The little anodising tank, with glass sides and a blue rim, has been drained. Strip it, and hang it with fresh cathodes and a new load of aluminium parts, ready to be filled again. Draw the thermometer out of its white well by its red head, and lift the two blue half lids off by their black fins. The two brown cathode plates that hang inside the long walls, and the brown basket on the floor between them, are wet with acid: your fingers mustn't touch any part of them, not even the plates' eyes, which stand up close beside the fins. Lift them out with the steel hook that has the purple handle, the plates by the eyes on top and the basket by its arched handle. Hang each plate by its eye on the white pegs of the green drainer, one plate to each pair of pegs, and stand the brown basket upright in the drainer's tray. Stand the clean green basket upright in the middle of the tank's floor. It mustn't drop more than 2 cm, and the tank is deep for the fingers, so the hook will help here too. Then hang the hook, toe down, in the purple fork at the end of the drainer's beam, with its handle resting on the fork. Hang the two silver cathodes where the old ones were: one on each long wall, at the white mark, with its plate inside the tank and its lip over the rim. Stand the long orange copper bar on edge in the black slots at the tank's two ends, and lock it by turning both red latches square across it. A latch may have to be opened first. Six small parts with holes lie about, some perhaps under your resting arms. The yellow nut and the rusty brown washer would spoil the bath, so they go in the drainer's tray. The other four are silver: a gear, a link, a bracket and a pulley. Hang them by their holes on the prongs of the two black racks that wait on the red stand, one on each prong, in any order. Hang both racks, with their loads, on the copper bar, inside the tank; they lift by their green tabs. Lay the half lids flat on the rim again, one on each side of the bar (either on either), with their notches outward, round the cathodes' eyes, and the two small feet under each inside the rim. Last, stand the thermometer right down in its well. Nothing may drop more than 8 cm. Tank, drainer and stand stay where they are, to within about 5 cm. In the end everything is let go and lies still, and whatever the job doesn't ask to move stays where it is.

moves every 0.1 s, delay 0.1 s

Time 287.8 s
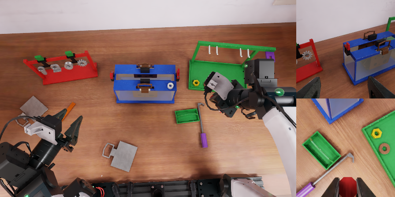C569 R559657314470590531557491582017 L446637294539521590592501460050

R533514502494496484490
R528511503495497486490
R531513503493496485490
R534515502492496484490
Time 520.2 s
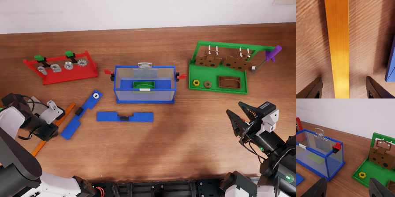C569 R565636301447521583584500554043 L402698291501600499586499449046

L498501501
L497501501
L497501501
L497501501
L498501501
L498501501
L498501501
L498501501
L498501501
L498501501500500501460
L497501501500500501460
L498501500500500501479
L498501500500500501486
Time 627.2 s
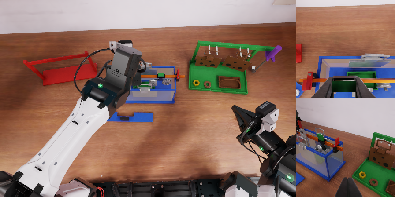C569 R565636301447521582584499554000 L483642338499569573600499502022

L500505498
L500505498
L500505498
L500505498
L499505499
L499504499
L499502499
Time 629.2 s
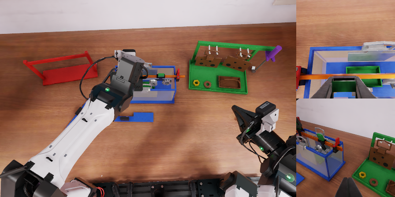C569 R565636301447521582584499554000 L485654337500571570600500501022

L496506506
L497500505
L499493504502499499490
L499492504
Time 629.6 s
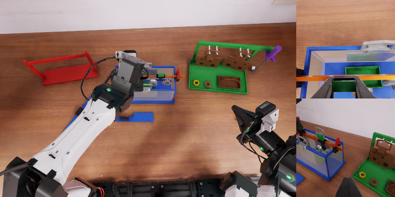C569 R565636301447521582584499554000 L485655338500571570600500500022

L498492504
L498492504
L498492504
L498492504
L498492504
L498492504
L498492504
L498492504
L499493504
L499492504
L498493504
L499493504
L497495508
L496497512502499500490
L494504511501499501490
L494509508
L495507505
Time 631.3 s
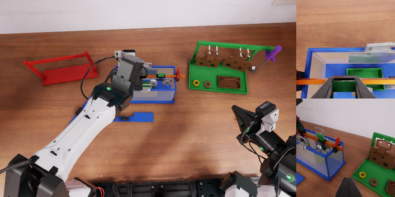C569 R565636301447521582584499554000 L484656340499571571600500502022

L496510501
L497514499
L497515498
L498515497
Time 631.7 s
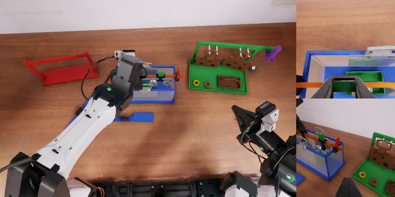C569 R565636301447521582584499554000 L484657340500569572600499502022

L499509498
L500503499499500500490
hold
hold
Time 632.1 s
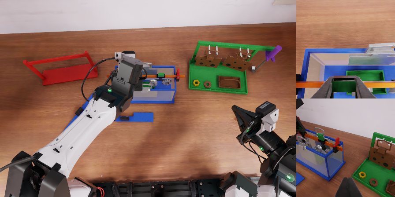C569 R565636301447521582584499554000 L484658340499570572600499502022

hold
hold
L500501499500500500522
L500501499500500500522
L500501499500500500517
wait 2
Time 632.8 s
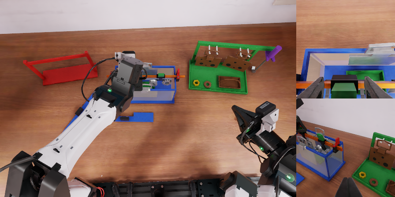C569 R565636301447521582584499554000 L484658340499570572600499502042

hold
L499484496502499500500
L498466492505499499500
L497454484506498499500
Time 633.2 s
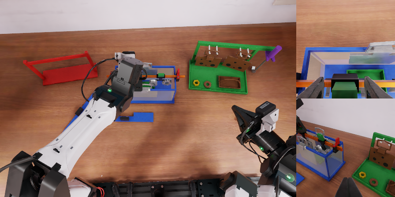C569 R565636301447521582584499554000 L483659338498572570600500502042

L500442480508499498500
L499458474504499498500
L496479470500499499500
L495493474
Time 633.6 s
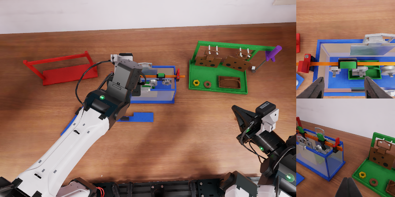C569 R565636301447521582584499554000 L483648329499571570600499502042

L495507472497499500508
L494518467494500501508
L494524463492500500500
L496514475495500500500
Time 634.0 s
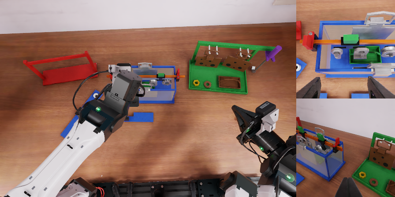C569 R565636301447521582584499554000 L481653319499575566600500502049

L496514474495500499507
L496517470494500499507
L494523462492501499500
L497515473495501499500
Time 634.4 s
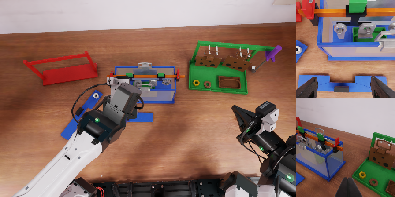C569 R565636301447521582584499554000 L479659310498580560600501502056

L497517473495500499500
L496521470494500499500
L493527464492500500500
L496518475494500499500
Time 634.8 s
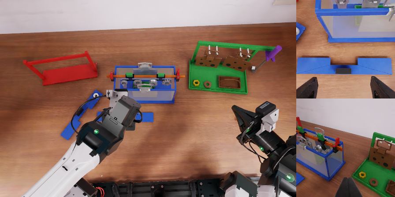C569 R565636301447521582584499554000 L478666301498584555600501501056

L497520484496500499500
L497523489496500499500
L497526489496500500500
L498521491496500499500
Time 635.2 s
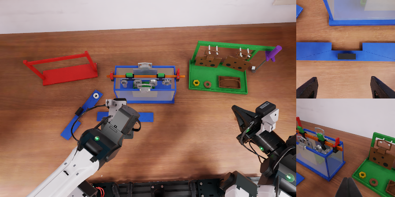C569 R565636301447521582584499554000 L476673297498586551600501502056

L498516494497500499500
L499515497
L499514500498501501500
L498514500498502502500
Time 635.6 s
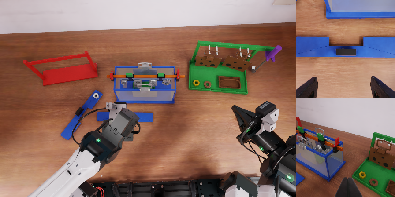C569 R565636301447521582584499554000 L477677296500586550600500501056

L497514501498502502500
L497512501498502502500
L498507500498501501500
L500502500499500500500
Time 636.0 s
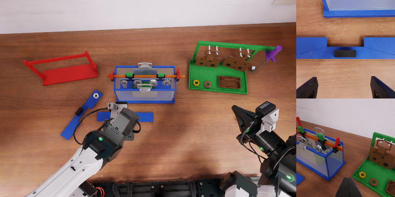C569 R565636301447521582584499554000 L477679297500587550600500501056

hold
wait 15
L499509504500501501500
L498519507
L497527509499502502500
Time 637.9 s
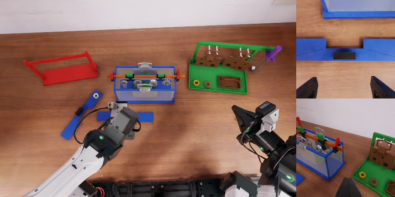C569 R565636301447521582584499554000 L478680300501586551600498502056

L495531505497503503500
L496527504497503503500
L497523502497503503500
L498515499498503502500
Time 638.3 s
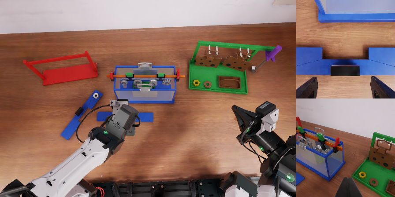C569 R565636301447521582584499554000 L477688303500586550600500501056

L498513499498502502500
L498512500
L497514500
L497513499
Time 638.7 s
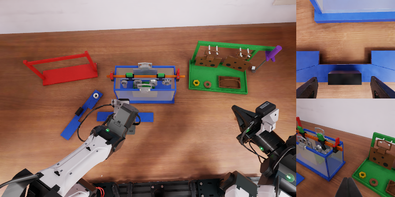C569 R565636301447521582584499554000 L477691305500587550600500500056

L497512498
L499507498499501500500
L501502498
L501501498
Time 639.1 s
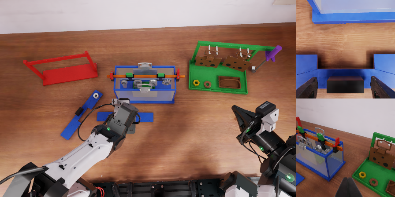C569 R565636301447521582584499554000 L477693305500587550600500500056

L501501498
L501501498
L501501498
L501501498
L501501498
L501501498
L501501498
L500501498
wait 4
L500501499500500500460
L500501499500500500460
L499501499500500500465
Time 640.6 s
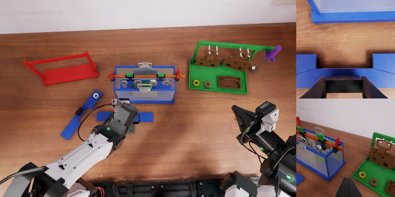C569 R565636301447521582584500554000 L477693305500587550600500500036

L499501499500500500466
L499501499500500500466
L501485503502501499490
L503470507504501499490
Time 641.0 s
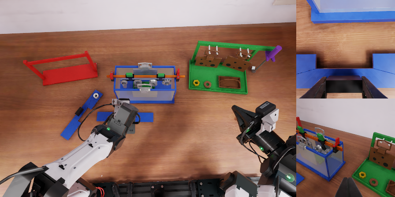C569 R565636301447521582584500554000 L477693305500587549600500500035

L505455509505501498490
L508442516507501497490
L509432519508501496490
L509429519508501495490
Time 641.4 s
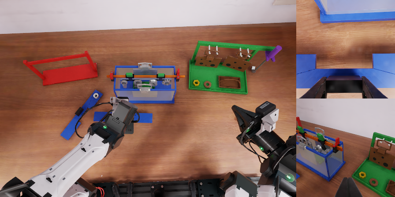C569 R565636301447521582584500554000 L476682304499589546600502498036

L509424519509500495490
L508420519509499496490
L508421522509498497490
L508424525509498498490
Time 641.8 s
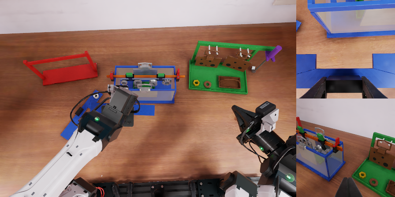C569 R565636301447521582584500554000 L478661307500588548600501498036

L513433535509498498490
L517442543509498498490
L519460546509498498490
L517473545509498498490
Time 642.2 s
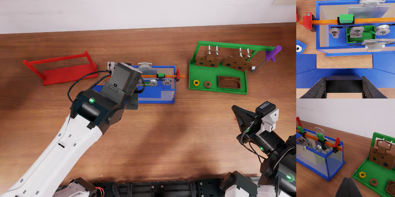C569 R565636301447521582584500554000 L484643318503585553600498498036

L516481544509498498490
L510483535508498498490
L510484535509497498490
L512484540510497498490
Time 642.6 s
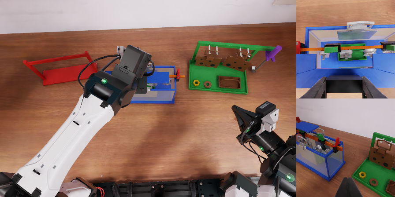C569 R565636301447521582584500554000 L490642328504582557600496498036

L515485546510497498490
L514489544508497498490
L512489540508497498490
L507487532508497499490
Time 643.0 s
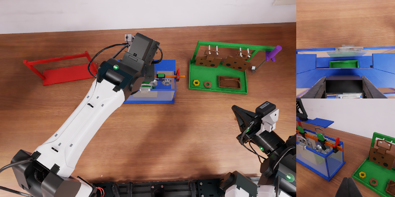C569 R565636301447521582584500554000 L496642340506579561600494498036

L503493522504498499490
L501498515502498500490
L500501512500498500490
L500499510
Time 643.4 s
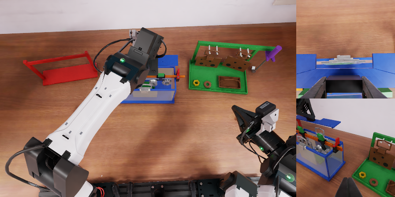C569 R565636301447521582584500554000 L498645344505580560600495499036

L499497509
L499496509501498499490
L499498508
L499500509501498499490
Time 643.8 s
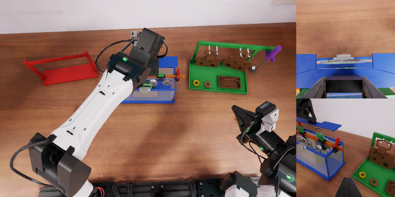C569 R565636301447521582584500554000 L498647344504581558600496499036

L498499506501498499490
L498499503
L498498503
L498498503
L498499503
L498499503
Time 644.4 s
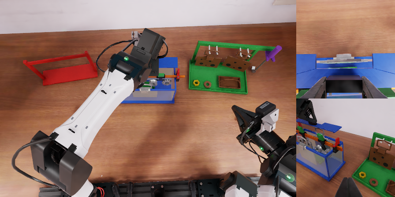C569 R565636301447521582584500554000 L498648345504581558600496499036

L497499502
L497498502
L497498502
L498498502
L497498502
L497497502
L498497502
L498497503
L498497503
L498497503
L496499505501497500490
L494502508502496501490
L494506508501496502490
L494512507499496503490
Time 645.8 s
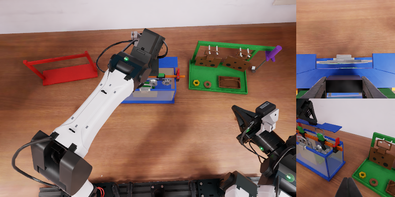C569 R565636301447521582584500554000 L498648345504581559600496500036

L496517505497497503490
L497519503495498502490
L498517505496499502490
L498515506497499501490
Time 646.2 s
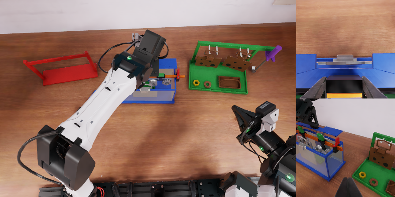C569 R565636301447521582584500554000 L498654346501583555600498501036

L502512505
L504509503499500500490
L506508502
L505507501
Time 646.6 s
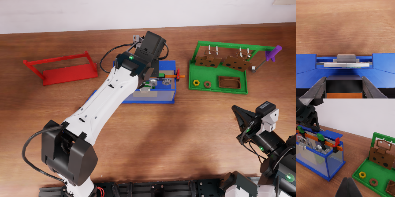C569 R565636301447521582584500554000 L498657347500584554600499501036

L505509501499500501490
L504511500
L501511499497500502490
L499508498497500502490
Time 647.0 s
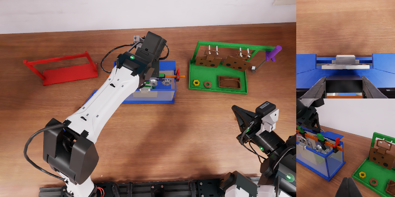C569 R565636301447521582584500554000 L498658347500585553600499502036

L499506498
L500504499
L501503499
L501503499
L502503499
L502503499
L502503499
L501503499
L501503499
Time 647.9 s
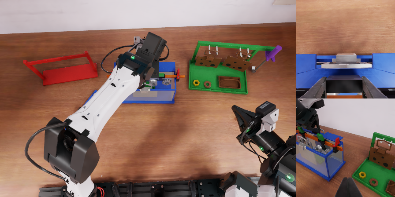C569 R565636301447521582584500554000 L498659346499585552600500502036

L501503500
L501502500
L501502500
L501502500
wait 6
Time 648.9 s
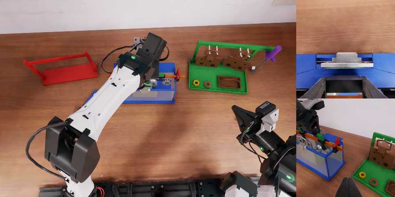C569 R565636301447521582584500554000 L498660346499586551600500502036

hold
L501498501
L501498501
L503501500
L504504499499500500490
L505507499
L505506499
